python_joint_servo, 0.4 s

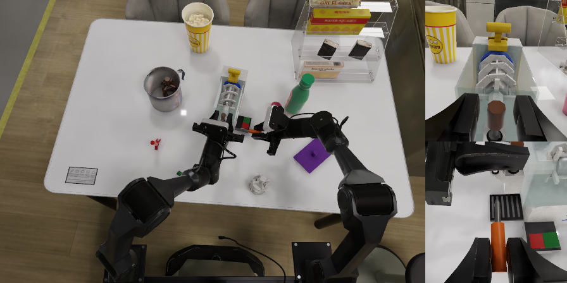R joints 5 112 -78 59 54 -102, 402 -91 128, 16 75 -65, 98 -21 0, 11. L joints -46 120 -63 -40 -47 19, 445 22 143, 97 -20 -17, -20 -98 -1, 28. Camera 13 40 978, 38 1 -92, 6 -100 1
right.servo_j([0.086, 1.962, -1.360, 1.037, 0.934, -1.783])
right.gripper.move(0.011)
left.servo_j([-0.804, 2.100, -1.100, -0.696, -0.829, 0.334])
left.gripper.move(0.028)

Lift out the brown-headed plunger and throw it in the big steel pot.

right.gripper.move(0.000)
left.servo_j([-0.796, 2.113, -1.109, -0.683, -0.818, 0.320])
